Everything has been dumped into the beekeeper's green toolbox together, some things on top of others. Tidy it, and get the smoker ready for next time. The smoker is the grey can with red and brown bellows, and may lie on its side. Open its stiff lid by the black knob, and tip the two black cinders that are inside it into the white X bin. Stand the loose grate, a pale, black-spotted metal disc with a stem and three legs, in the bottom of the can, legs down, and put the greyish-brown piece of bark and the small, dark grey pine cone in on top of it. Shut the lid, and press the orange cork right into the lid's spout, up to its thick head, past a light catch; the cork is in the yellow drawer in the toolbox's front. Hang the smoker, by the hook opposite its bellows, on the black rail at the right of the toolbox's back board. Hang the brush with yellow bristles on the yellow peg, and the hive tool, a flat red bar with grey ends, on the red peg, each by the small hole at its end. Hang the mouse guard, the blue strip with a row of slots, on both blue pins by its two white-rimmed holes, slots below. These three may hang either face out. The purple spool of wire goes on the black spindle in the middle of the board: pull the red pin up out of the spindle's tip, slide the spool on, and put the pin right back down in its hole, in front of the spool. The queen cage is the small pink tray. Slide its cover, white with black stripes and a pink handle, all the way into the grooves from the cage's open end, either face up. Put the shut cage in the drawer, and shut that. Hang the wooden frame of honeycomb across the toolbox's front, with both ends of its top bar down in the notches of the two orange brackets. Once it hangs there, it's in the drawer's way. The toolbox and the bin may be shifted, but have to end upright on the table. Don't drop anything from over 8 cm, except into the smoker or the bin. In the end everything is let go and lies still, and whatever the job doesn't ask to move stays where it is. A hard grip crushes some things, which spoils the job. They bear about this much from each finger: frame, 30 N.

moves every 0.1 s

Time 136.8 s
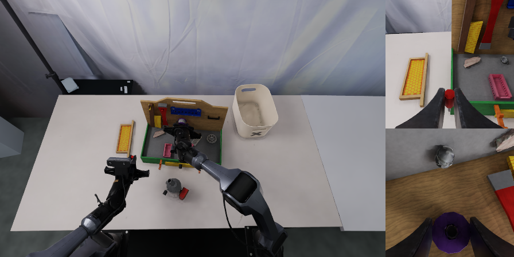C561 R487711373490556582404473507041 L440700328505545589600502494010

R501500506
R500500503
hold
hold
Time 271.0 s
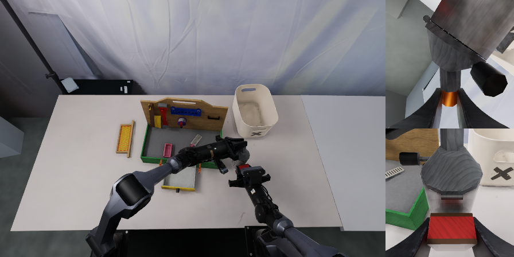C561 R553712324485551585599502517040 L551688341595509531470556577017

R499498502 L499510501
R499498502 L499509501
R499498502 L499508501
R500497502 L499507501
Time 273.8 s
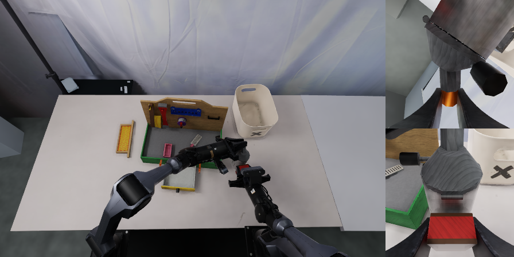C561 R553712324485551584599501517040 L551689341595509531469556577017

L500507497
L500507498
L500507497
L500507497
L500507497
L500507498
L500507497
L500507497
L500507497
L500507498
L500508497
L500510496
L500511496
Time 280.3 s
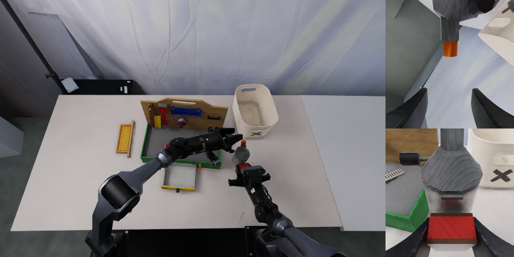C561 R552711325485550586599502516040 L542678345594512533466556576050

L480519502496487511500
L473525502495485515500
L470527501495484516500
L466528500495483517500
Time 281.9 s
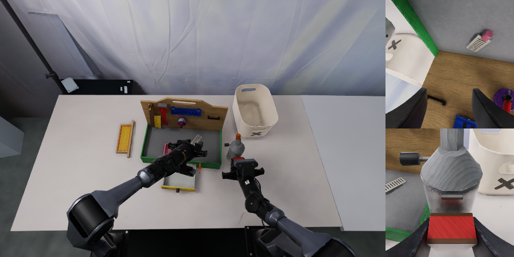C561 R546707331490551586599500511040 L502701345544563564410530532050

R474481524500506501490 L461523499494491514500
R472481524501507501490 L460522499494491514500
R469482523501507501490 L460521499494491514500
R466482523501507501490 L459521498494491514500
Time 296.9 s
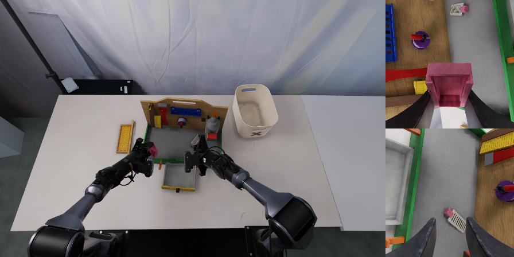C561 R500708339458573554496439580032 L456704341546552572483585450034

R498507510500488480500 L494485489493494477490
R498507510500488480500 L494485488493494478490
R498507510500488479500 L494486488492495479490
R498507509500488479500 L494487487492495480490
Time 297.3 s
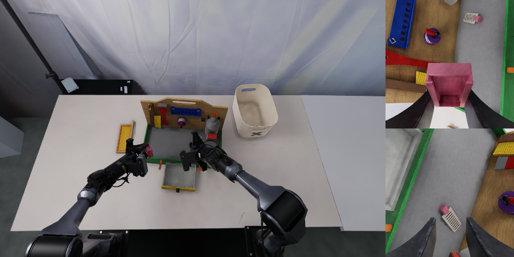C561 R499709343468581549470442576032 L453700338552546572508581442034

R499507509499489479500 L496489489493497484490
R499506509499489479500 L498491491495498488490
R500506509499489479500 L500493493498499492490
R500506508499490478500 L502495495499500495490
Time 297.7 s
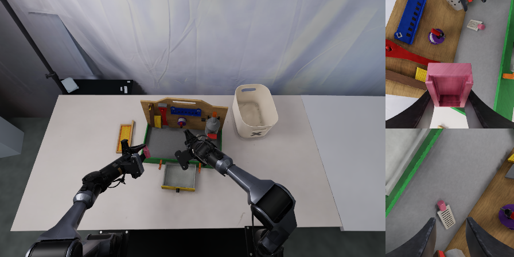C561 R498711346480586546448451570032 L451698336554544572518577439034

R500507507498490478500 L502496496500500496490
R501507506498491478500 L502496497500500496490
R501507504498491477500 L502496497500500497490
R501507503497492477500 L502495497501500497490
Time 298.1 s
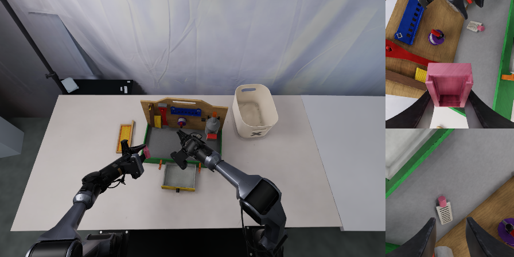C561 R497712347495590544430465563032 L452698335555544571519577438034

R501508502497492477500 L502496498
R501508501496493478500 L501498499
R503510501497495482500
R504511501497497487500
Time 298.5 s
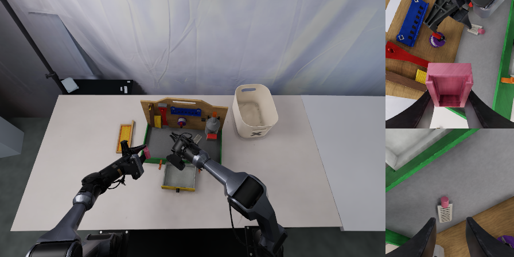C561 R495715348509590542419482556032 L452697335555543571520576439034

R505511503498499490500
R504509503499500493500
R504508503499500495500
R504508504499500496500
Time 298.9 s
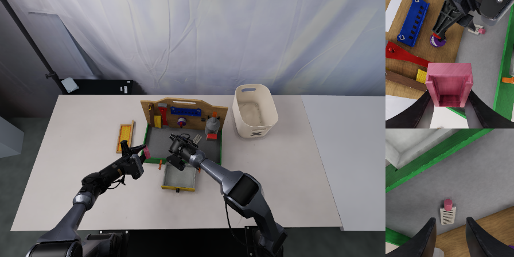C561 R496717348514590541417487555032 L452697335555542572520577439034

R504508504499501497500
R504506503
R504503503
R504501503
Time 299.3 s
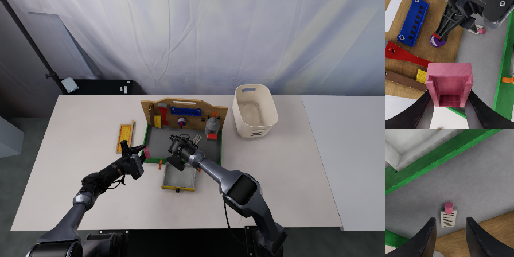C561 R496719348514590541417489554032 L452697335555542572520577439034

R504502503
R504502503
R504501503
R504501503
R503500502
R503500501
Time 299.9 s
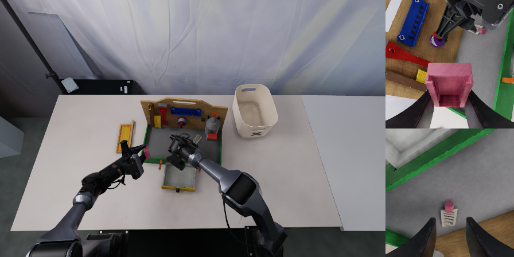C561 R496719349516590541417490555032 L452697335555542572520577439034

hold
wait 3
R501507503
R502514507500501501500
R503518509
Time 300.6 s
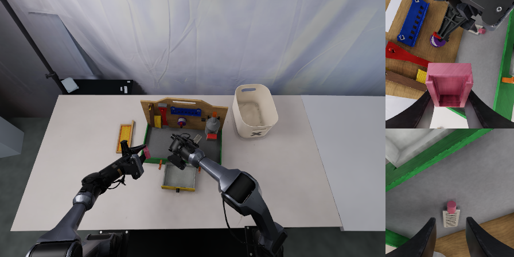C561 R498721350517590540418490556032 L452697335555542572520577439034

R503519509500501502500
R502517507
R500512504
R500510503
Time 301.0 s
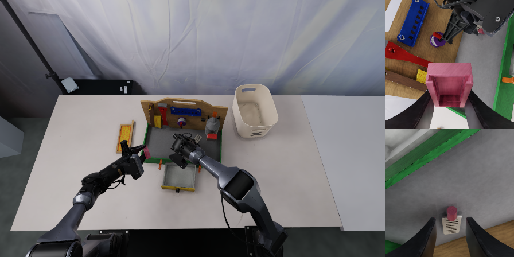C561 R499725352517590540419490557032 L452697335555542572520577439034

R499510503
R500511503
R501511503
R501511503
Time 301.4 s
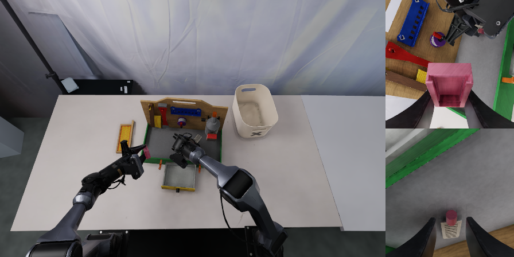C561 R499728354516590540419490557032 L452697335555542572520577439034

R500509503
R499507502
R499505500
R499503500
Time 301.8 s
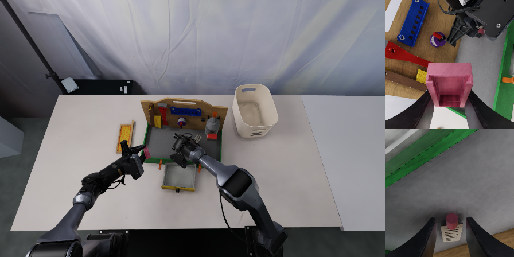C561 R499729354517590540419490557032 L452697335555542572520577439034

R499503500
R499503500
R499502500
hold
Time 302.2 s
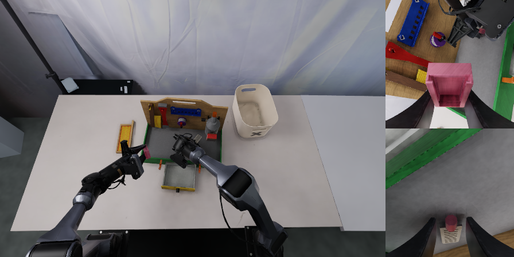C561 R499729354516590540418489557032 L452697335555542572520577439034

hold
hold
R500500500500501500468
R500500500500501500468
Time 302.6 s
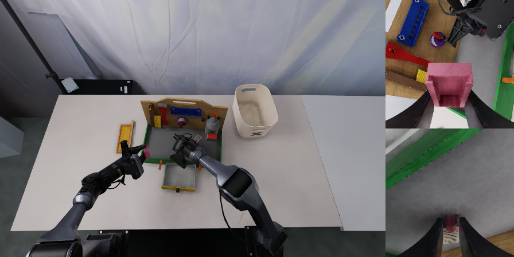C561 R499730354516590540419489557015 L452697335555542572520577439034

R500500500500501500483
R500500500500500500488
R500500500500500500488
R500500500500500500488
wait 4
R500495498
R500490496
R499479492 L506500503503505503490
R498467488 L512501506506510506490
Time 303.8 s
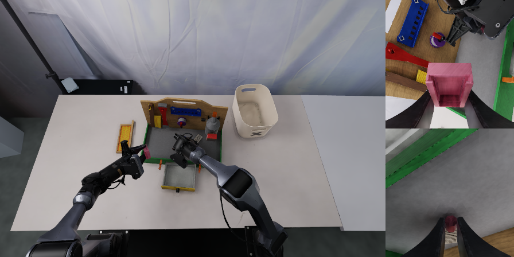C561 R500728354517590540419489558012 L452698335556542571518578440034

R494460480502500504490 L517501509509513507490
R489459475503499508490 L520500510510515508490
R483465468504499515490 L521500510511515508490
R480472464505499520490 L522501510512515508490
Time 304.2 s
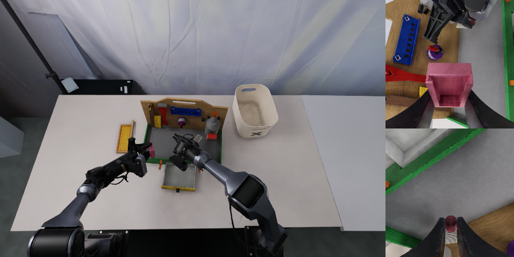C561 R498716346509590543420481557012 L458698338563541566502585447034

R478477464506499524490 L516501507508510505490
R477479465506499526490 L509500504504506502490
R477478467506499527490 L504499502
R478478469506498527490 L503499502
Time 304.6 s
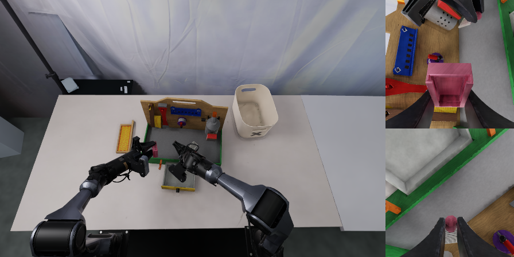C561 R493711335486587548428458555012 L460699339566539564496587451034

R478478471505497527490 L502499502
R478478473505497527490 L502500502
R478477474504496527490
R478476475504496528490
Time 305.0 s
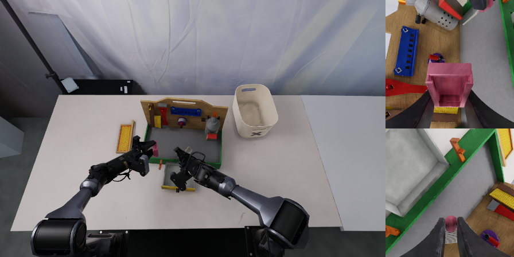C561 R489706327463577551441438551012 L461698340566539564496587451034

R477475476504495528490
R477474477503495528490
R478473478502494528490
R478472478502494528490
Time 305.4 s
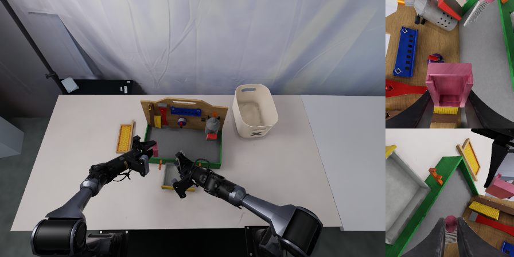C561 R484700321441563551458422547012 L461698339566539564495587451034

R478470479501493528490
R478469479501493528490
R479469478500491527490
R481468479500491527490
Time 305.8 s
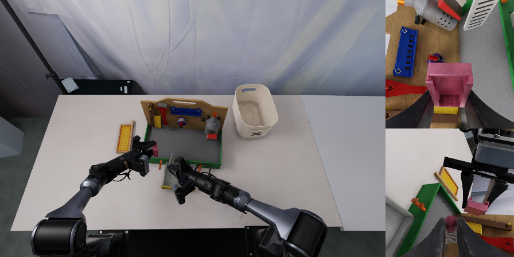C561 R477694314422544545477414546012 L461699339566539564495587451034

R483468480498492527490
R484467481498492527490
R486468483497492526490
R489471485497492524490
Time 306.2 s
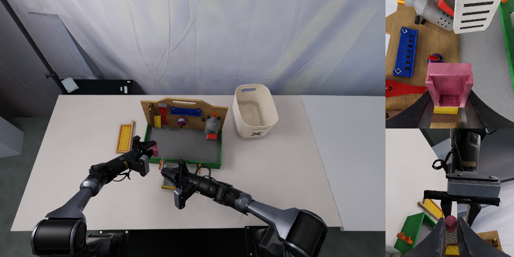C561 R473685308410523537497412547012 L461698339566539564495587451034

R492480489497494518490
R494486493497495515490
R494488497497495514490
R495492502498496511490
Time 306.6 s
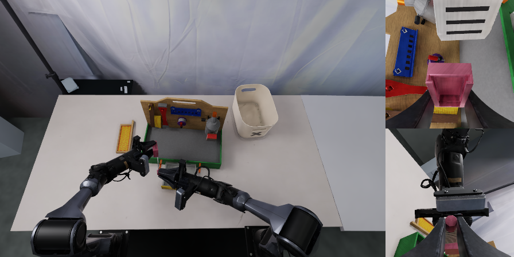C561 R470682307405509531508414551012 L461699339566539564495587451034

R496495504499497507490
R497497506500499504490
R497497507500499504490
R496495507501499504490
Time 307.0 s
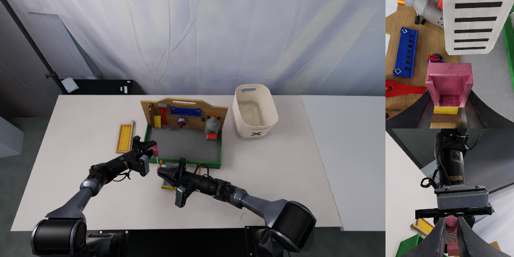C561 R470684308405508530509415553012 L461699339566539564495587451034

R496494507501499504490
R497492505501500503490
R497491503501500503490
R498491501501500503490
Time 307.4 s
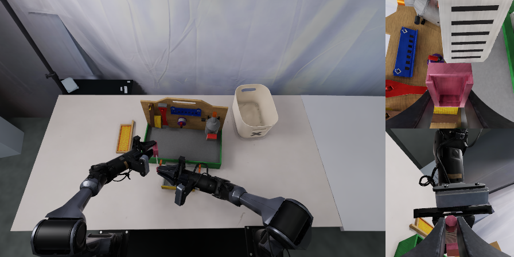C561 R469684310405508529509415552012 L461699339566539564495587451034

R498492501501500503490
R498492501501500503490
R498492501501500503490
R498493501
R499495500
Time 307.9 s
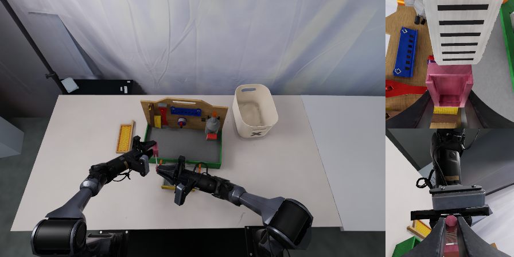C561 R469682310405506529511415552012 L461699339566539564495587451034

R500497500
hold
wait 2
R499501502
R498501505499500501490
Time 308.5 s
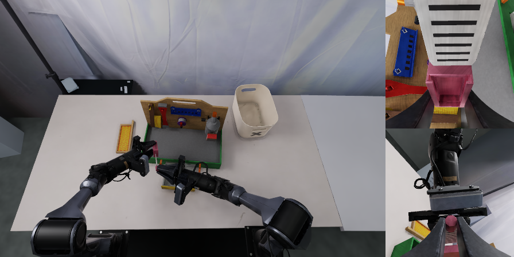C561 R469682310405505529512415552012 L461699339566539564495587451034

R497501506
R498502508499501502490
R499501506
R500501504
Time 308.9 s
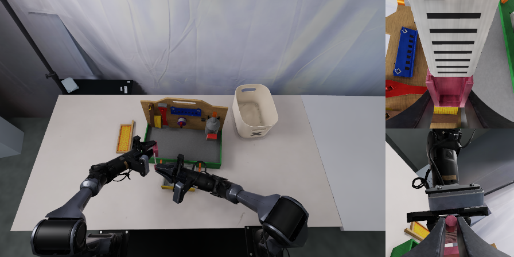C561 R468683311405503530513416552012 L461699339566539564495587451034

R501500503
R501500502
R501500502
R501500502
R501500502
hold
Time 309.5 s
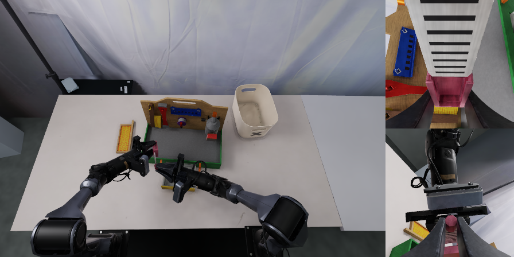C561 R468682312405503530514416553012 L461699339566539564495587451034

hold
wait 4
R499501499
R499502500
R500502501
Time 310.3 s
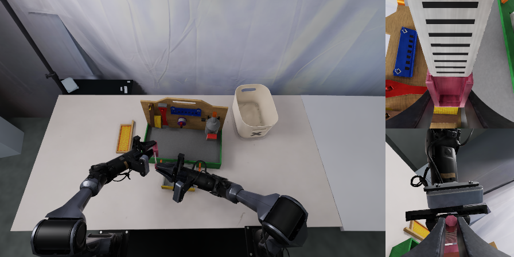C561 R468683312405503530514416553012 L461699339566539564495587451034

R499501502
R499501502
R499501502
R499502502
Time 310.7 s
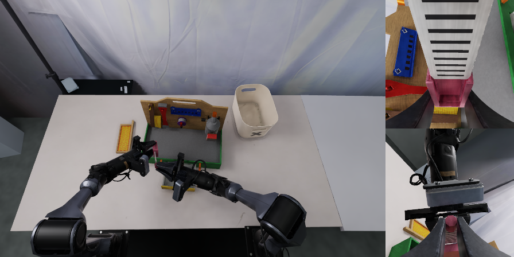C561 R468683313405503531514416553012 L461699339566539564495587451034

R500502502
R499502502
R499502502
R499502502
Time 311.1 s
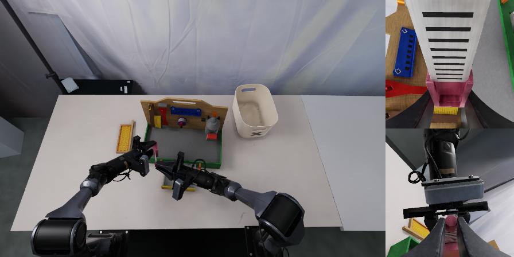C561 R467684315405503531515416553012 L461699339566539564495587451034

hold
hold
hold
hold
hold
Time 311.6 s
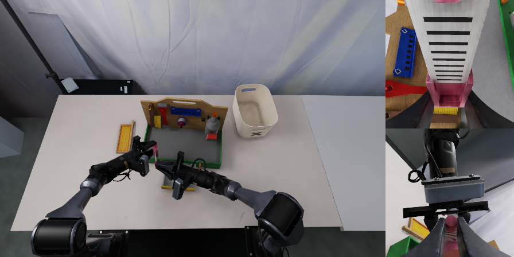C561 R467684315405503531514416552012 L461699339566539564495587451034

hold
R500501501
R499502503
R498504507499500500490
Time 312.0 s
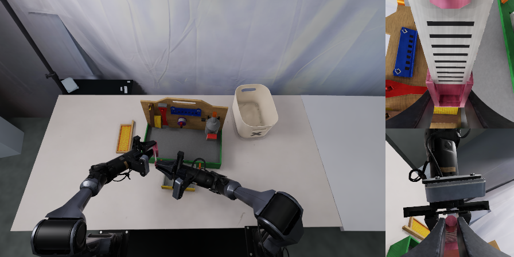C561 R467685315405503530514416552012 L461699339566539564495587451034

R498505509
R497506511
R497507512
R497508513499499501490
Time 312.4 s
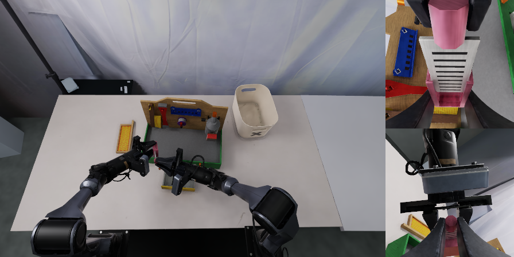C561 R466687319405503530514416553012 L461699339566539564495587451034

R497508513
R497507513
R497506511
R497505508
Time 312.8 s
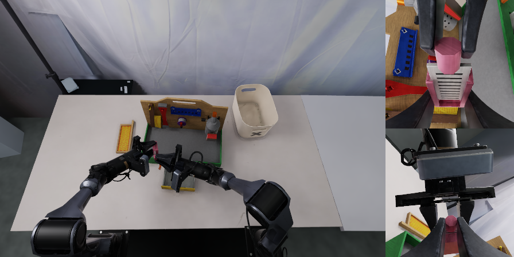C561 R465689324405503530514417553012 L461699339566539564495587451034

R498504507
R498504507
R498505507
R499503505
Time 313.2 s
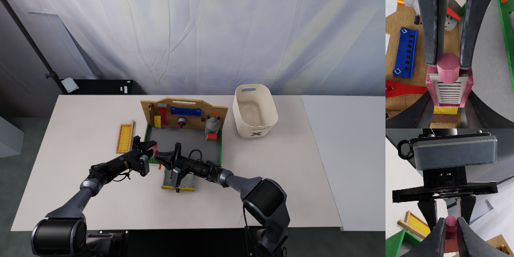C561 R464691326405503530514417553012 L461699339566539564495587451034

R499502504
R499502503
R499502502
R500502502
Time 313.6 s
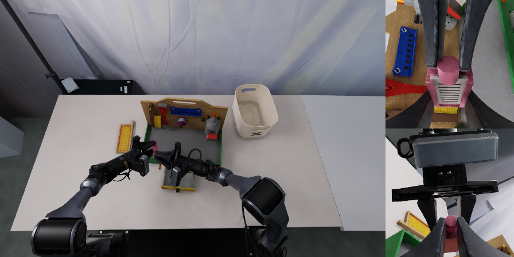C561 R464691326404502529514417553012 L460699340566540564495587451034

R500502502
R500502502
R500501502
R500501502
R500501502
R500501501
R500502501
R500502501
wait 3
R500501501500500499514
R500501501500500499514
R501501501500500499511
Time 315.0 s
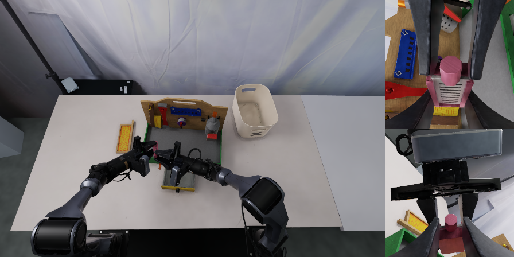C561 R464691327405503530514417554025 L461698339567539563495587451034

L498501501
R501499498 L497501501
R501499498 L497501501
R504498495 L497501501
R507496492 L498501501
R516493485 L501504500501499503490
